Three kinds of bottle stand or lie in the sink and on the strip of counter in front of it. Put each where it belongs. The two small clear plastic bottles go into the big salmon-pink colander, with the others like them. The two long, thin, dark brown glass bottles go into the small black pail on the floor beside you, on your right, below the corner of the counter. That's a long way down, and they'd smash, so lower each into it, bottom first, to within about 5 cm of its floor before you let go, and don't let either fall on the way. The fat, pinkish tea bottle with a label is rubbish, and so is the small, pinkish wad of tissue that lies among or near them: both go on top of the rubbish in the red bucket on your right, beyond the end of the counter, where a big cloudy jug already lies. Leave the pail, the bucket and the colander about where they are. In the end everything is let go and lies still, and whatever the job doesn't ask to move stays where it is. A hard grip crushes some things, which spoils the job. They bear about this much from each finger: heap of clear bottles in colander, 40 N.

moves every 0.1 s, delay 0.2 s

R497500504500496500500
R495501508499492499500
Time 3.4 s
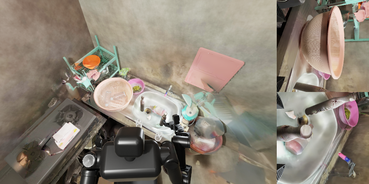C558 R566813373475560576595501530094e570796253 L429810345514527595599499486095e420761207

R492501515499489499477
R489501519500488499477
R490501517500492499460
R491502514499495499468
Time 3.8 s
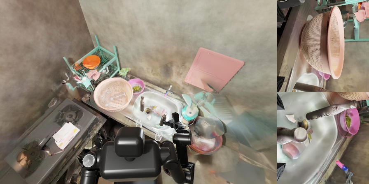C558 R564813378467561572591501541086e576795257 L429810345514527595599499486095e420761207

R494501509500497500460
R497500504500499500467
R499500501500500500478
R499499501500500500490
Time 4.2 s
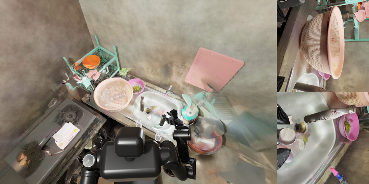C558 R561814382463561570588500547046e580795263 L429810345514527595599499486095e420761207

R499499501500500500492
R499499501500500500492
R499499500500500500492
hold
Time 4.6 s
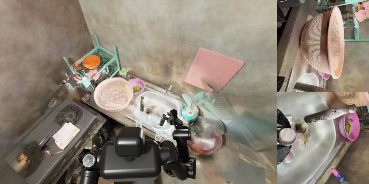C558 R561814383463562570588500547031e580795263 L429810345514527595599499486095e420761207

R498482499502498501504
R498464499503496501500
R501443499506493501500
R501433498508491502500
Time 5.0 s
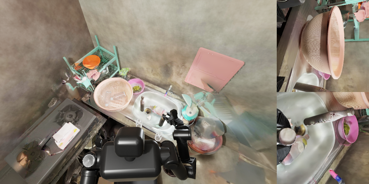C558 R560810382460561569587502549031e582795264 L429810345514527595599499486095e420761207

R503429496509490503500
R503429495508490504500
R505430493508490504500
R505429492509489504500
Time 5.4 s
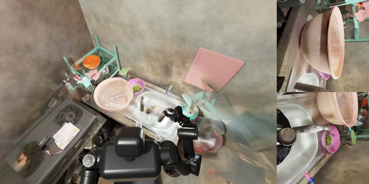C558 R558787380448553567580502560031e588792271 L429810345514527595599499486095e420761207

R508431490508490505500
R510431487507490505500
R517438479505493503500e527469511
R524444472503496502500e527466498
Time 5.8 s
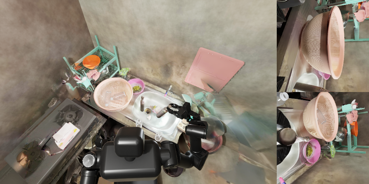C558 R558759375433543561568501574031e597785282 L429810345514527595599499486095e420761207

R537476463498504497500
R544506458494511492500
R543528458490516490500
R541537460489518489500
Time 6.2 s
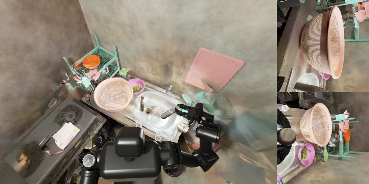C558 R570741361430542558564500577031e606773278 L429810345514527595599499486095e420761207

R539540460487519490500e484488429
R539539460486519490500e481481432
R541533457485519491500
R540529456484519492500
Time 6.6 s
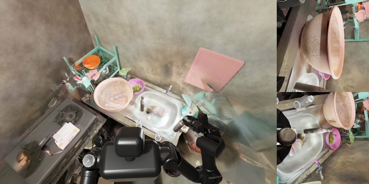C558 R586755345454561564581500558031e603769252 L429810345514527595599499486095e420761207

R537526456483518493500
R535525455482518493500
R531533455480516494500e484458465
R528540456479513495500e486458471
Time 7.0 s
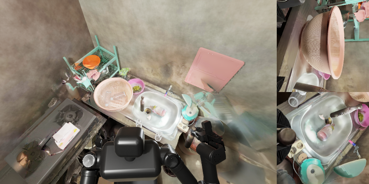C558 R603768327478579557594501535031e596759233 L429810345514527595599499486095e420761207

R523549460479510496500
R517557466480508497500
R509562470482506499500
R507563473483505499500
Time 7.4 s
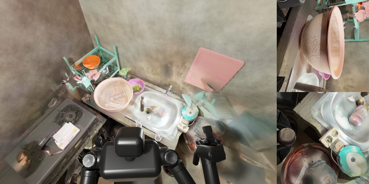C558 R614786312494594535598499518031e592745223 L429810345514527595599499486095e420761207

R504564476485504500500
R502565478487504500500
R500566479490506500500
R499565481493506501500
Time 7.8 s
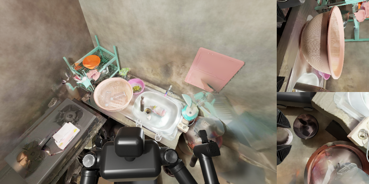C558 R618812301499599513599500512032e594745224 L429810345514527595599499486095e420761207

R498565482496508501500e490526501
R497566482498509501500e484528498
R496563483502510502500
R495561484504512501500
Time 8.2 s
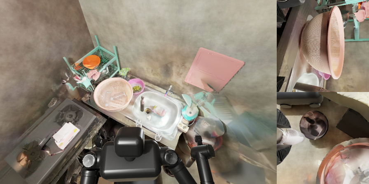C558 R618839294501600505600499502031e591755226 L429810345514527595599499486095e420761207

R494549486503511501500
R493539490503508501500
R498521495502504500500
R499507496
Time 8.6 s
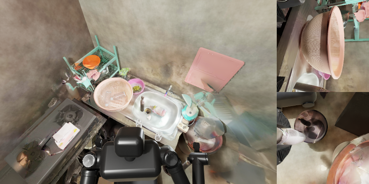C558 R616861289500600510599501488031e581766224 L429810345514527595599499486095e420761207

hold
hold
hold
hold
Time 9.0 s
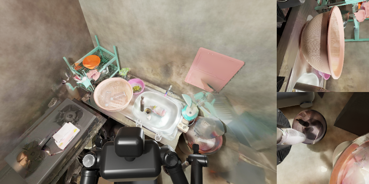C558 R616865288500599511599501486031e577769223 L429810345514527595599499486095e420761207

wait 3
R494513497501503499500
R486527495503506499500
R476545492504508500500
R474555491504509500500
R473561490503509500500
R475563492502509500500e484519511
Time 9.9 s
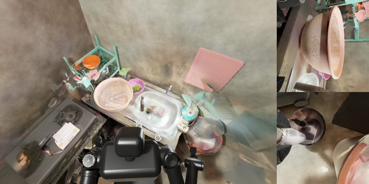C558 R611878285504599515597499477031e568775223 L429810345514527595599499486095e420761207

R479564493501508500500e495518515
R482564491501506501500
R484563493501506501500
R484563493500506501500
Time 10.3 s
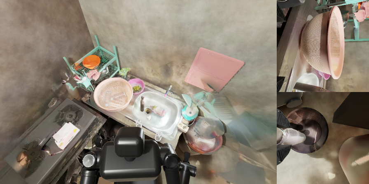C558 R603903282507598518594499465031e561783228 L429810345514527595599499486095e420761207

R489557496499504500500e509523535
R491551497499503500500e514521538
R497542497
R496537497499502501500
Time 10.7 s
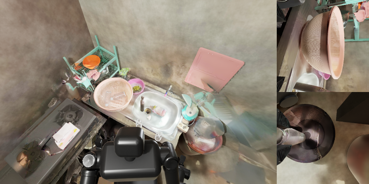C558 R598928280509598518591500458031e560794241 L429810345514527595599499486095e420761207

R499529499
R500522500
R501511500
R501503499
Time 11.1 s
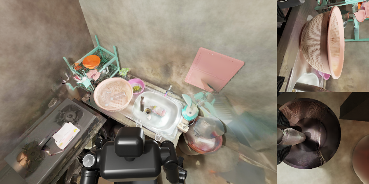C558 R597942279508598518590500456031e562801257 L429810345514527595599499486095e420761207

R502500499
R503499500
R502499501
R502500501
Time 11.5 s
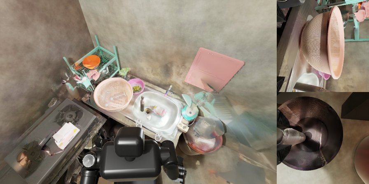C558 R596944279508598517590500456031e563802264 L429810345514527595599499486095e420761207

hold
hold
hold
hold
